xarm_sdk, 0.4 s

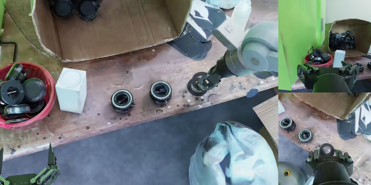R 541 -243 56, 31 21 -93, 55 -83 0, 57. L 425 215 154, 96 -12 -24, -12 -99 1, 103. Camera 99 39 953, 44 -11 -89, -23 -97 0
right.set_servo_cartesian([540.7, -243.1, 56.4, -179.9, -21.7, 33.7])
right.set_gripper_position(472)
left.set_servo_cartesian([425.4, 214.7, 153.5, 176.9, -75.8, -4.1])
left.set_gripper_position(850)

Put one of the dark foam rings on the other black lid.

right.set_servo_cartesian([533.5, -190.4, 70.1, -179.8, -22.2, 34.1])
right.set_gripper_position(399)
